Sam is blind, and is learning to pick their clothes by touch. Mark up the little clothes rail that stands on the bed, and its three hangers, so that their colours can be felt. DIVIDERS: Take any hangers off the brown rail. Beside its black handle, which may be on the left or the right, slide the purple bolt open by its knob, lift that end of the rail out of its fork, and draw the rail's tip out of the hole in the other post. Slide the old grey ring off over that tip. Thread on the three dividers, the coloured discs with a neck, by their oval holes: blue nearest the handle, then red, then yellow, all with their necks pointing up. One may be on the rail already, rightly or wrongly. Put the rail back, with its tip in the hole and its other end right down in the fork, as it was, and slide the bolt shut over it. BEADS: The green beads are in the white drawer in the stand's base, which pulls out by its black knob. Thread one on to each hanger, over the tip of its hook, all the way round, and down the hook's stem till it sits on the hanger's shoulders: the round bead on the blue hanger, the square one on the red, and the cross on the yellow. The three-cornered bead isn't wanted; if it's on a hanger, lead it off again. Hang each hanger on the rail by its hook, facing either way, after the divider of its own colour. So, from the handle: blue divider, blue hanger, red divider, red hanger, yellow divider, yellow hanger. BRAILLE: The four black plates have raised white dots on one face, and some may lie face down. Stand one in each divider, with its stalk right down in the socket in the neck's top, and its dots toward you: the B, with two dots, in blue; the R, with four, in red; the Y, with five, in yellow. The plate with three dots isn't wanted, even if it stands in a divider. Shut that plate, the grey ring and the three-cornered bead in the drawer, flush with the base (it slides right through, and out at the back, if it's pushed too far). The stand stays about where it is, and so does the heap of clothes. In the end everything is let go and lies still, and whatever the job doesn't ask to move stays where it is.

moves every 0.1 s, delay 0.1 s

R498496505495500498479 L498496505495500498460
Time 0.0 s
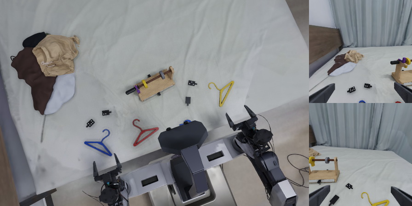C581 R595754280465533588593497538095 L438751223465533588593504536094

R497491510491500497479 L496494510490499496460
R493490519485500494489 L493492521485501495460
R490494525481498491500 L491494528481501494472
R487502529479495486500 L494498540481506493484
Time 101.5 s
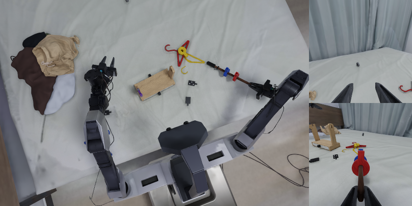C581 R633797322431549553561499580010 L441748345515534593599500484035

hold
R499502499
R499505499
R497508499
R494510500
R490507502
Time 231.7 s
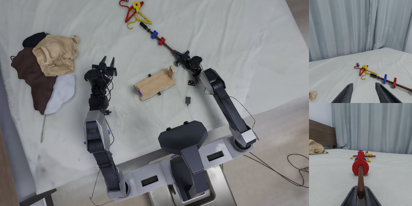C581 R525819382428515568569500573010 L441748345515533593599500484035

R498482501497500497500
R497481501498500497500
R496479502499500497500
R495477502499499498500
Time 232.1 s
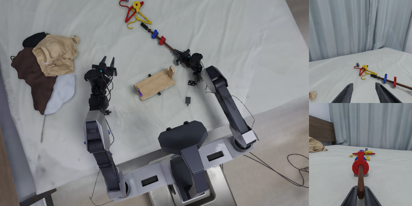C581 R525816382430523567569501572010 L441748345515533593599500484035

R495476502499499498500
R495475503499500498500
R494477502
R495479502501499499500
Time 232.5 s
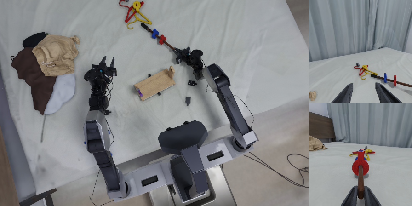C581 R525811383431529566569502572010 L441748345515533593599500484035

R495484501
R496487502
R496491501
R496492501
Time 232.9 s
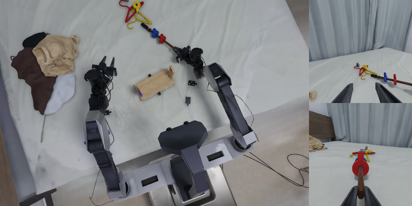C581 R525808383431531565569501572010 L441748345515533593599500484035

R496492500
R496493500
R496493501
R498494501
R499495501
R499497501
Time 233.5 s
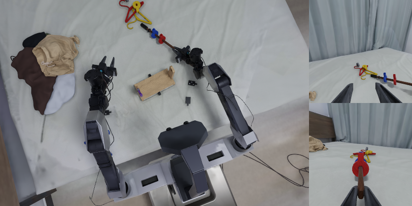C581 R524807383431530565569501573010 L441748345515533593599500484035

hold
hold
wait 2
R502500502
R504500504
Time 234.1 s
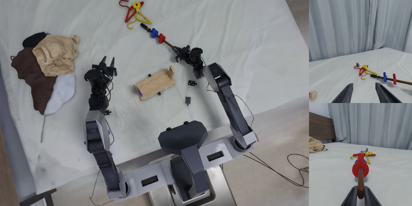C581 R524806383431529566569500573010 L441748345515533593599500484035

R506500505
R507501505
R510503505
R510505505
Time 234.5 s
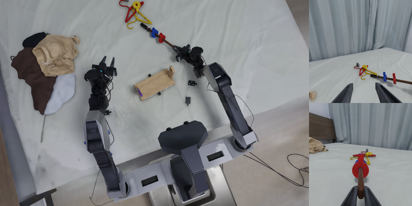C581 R524806384430529565568500573010 L441748345515533593599500484035

R510505505
R510505506
R511504506
R511504506
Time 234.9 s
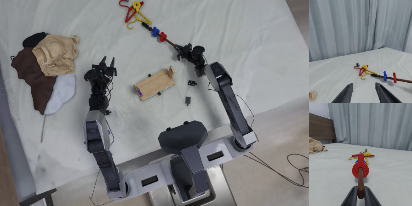C581 R527806386430528565568500573010 L441748345515533593599500484035

R511504507
R510505507
R511505507
R511505506
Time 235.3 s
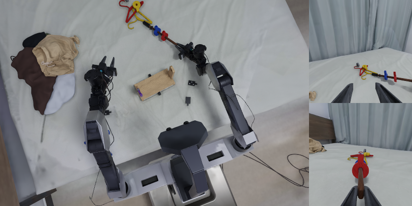C581 R529805388429528565568500573010 L441748345515533593599500484035

R509505504
R509505505
R509505506
R509505505
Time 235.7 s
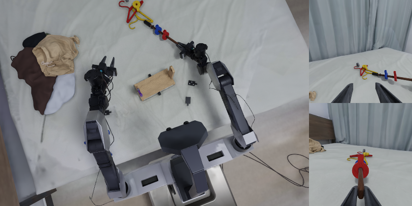C581 R530805389429528565568500574010 L441748345515533593599500484035

R508505504498500499500
R508505503
R508505503
R506506502
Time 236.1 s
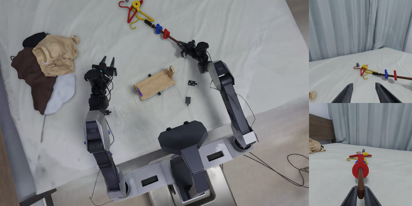C581 R532805391429528564567500574010 L441748345515533593599500484035

R505506501
R505505501
R505505501
R505505501
R504504500
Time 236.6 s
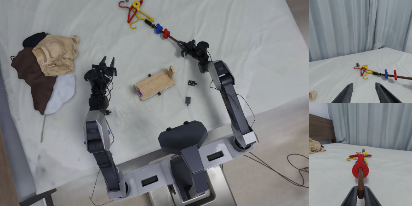C581 R532805391429529564567501574010 L441748345515533593599500484035

R503503500
R501503500
hold
R501502499
hold
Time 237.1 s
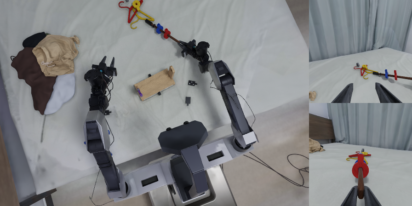C581 R533806391429529564567501574010 L441748345515533593599500484035

hold
R502500501
R503500503
R504500504
R505500505
R501499502501500500500
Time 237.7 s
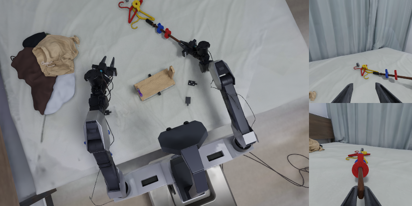C581 R534806392430530565568501574010 L441748345515533593599500484035

R497497500
R493497497
R489497495
R487498494501500501500
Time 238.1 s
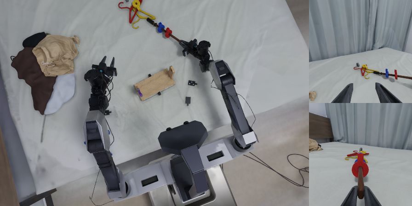C581 R535806393431530566569500573010 L441748345515533593599500484035

R485497494
R484498494500500501500
R484499494
R483499494
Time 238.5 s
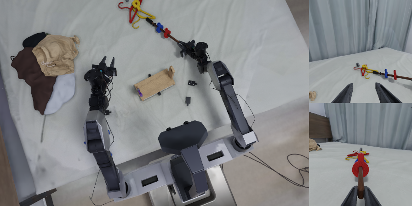C581 R532807392432530567570499571010 L441748345515533593599500484035

R484498495
R484498496500500501500
R484498497
R487497496
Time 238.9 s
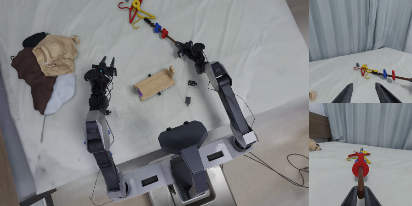C581 R528807391433530568571499570010 L441748345515533593599500484035

R488497497
R488497498
R487497497
R488498497500500502500
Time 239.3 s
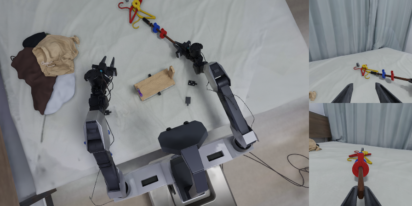C581 R525807391433530568571499570010 L441748345515533593599500484035

R488498497
R490497497
R492497497
R494497498
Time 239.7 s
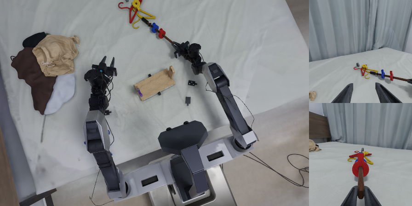C581 R523807391434530569572500569010 L441748345515533593599500484035

R494497498
R494497498
R494497498
R495497498
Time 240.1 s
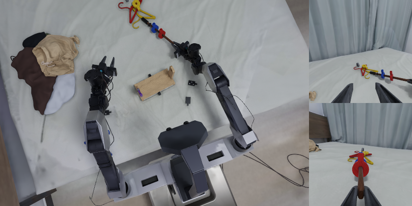C581 R523807391434530569572500569010 L441748345515533593599500484035

R497498499
R499498500
R499499500
hold
